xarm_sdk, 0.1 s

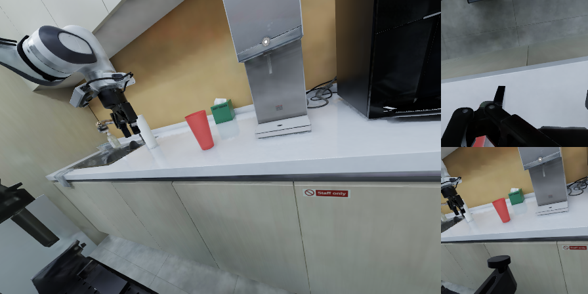R 438 94 158, -10 -6 -99, 21 97 -8, 88. Camera 111 -437 222, 80 47 -37, 37 -87 -31
arm.set_servo_cartesian([438.2, 93.6, 158.5, -175.2, -4.8, 167.4])
arm.set_gripper_position(850)

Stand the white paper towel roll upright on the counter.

arm.set_servo_cartesian([495.0, 137.6, 178.4, -174.3, -0.7, 171.8])
